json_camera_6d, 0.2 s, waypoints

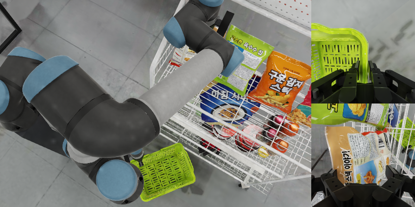R 159 -238 1043, 5 19 98, -45 88 -15, 85. L -99 343 1791, 4 41 91, -34 -85 40, 17. Camera 1988, 0 -30 -95
{"right": {"position": [0.159, -0.238, 1.043], "rotation": [0.894, 0.429, -0.129, -0.446, 0.883, -0.150], "gripper": 0.085}, "left": {"position": [-0.099, 0.343, 1.791], "rotation": [-0.940, 0.327, -0.101, -0.339, -0.851, 0.400], "gripper": 0.017}}

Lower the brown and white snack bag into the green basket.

{"right": {"position": [0.157, -0.234, 1.039], "rotation": [0.894, 0.428, -0.132, -0.447, 0.877, -0.177], "gripper": 0.085}, "left": {"position": [-0.099, 0.343, 1.792], "rotation": [-0.936, 0.335, -0.107, -0.349, -0.848, 0.398], "gripper": 0.000}}
